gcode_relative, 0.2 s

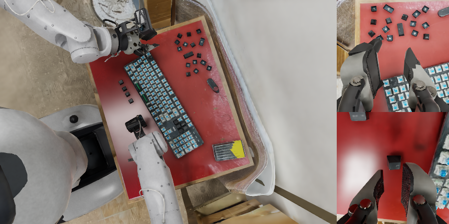R 313 -74 35, 2 0 -100, 99 13 1, 19. L 460 248 212, 82 -11 -57, -12 -99 1, 23. Camera 383 -48 1068, 3 7 -100, 92 -40 0

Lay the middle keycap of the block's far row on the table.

T1 G91 G1 X31.2 Y8.4 Z15.5 A-0.2 B0.4 C0.5 S18.7
T2 G91 G1 X0.0 Y0.0 Z0.0 A0.0 B0.0 C0.0 S22.6
